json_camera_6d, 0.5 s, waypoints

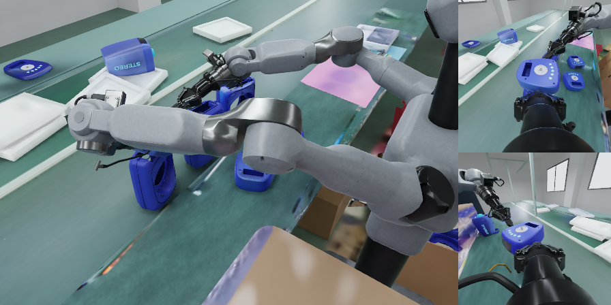R -197 -115 1103, -76 63 -11, -51 -49 70, 0. L -243 -15 983, 8 14 99, 99 7 -9, 0. Camera 888, 1 -77 -64
{"right": {"position": [-0.197, -0.115, 1.103], "rotation": [-0.391, -0.597, -0.701, -0.513, -0.491, 0.704], "gripper": 0.000}, "left": {"position": [-0.243, -0.015, 0.983], "rotation": [0.081, -0.987, 0.138, 0.993, 0.068, -0.095], "gripper": 0.000}}

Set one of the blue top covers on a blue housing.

{"right": {"position": [-0.199, -0.108, 1.101], "rotation": [-0.388, -0.598, -0.701, -0.519, -0.486, 0.703], "gripper": 0.000}, "left": {"position": [-0.244, -0.019, 0.988], "rotation": [0.082, -0.988, 0.133, 0.993, 0.070, -0.094], "gripper": 0.000}}
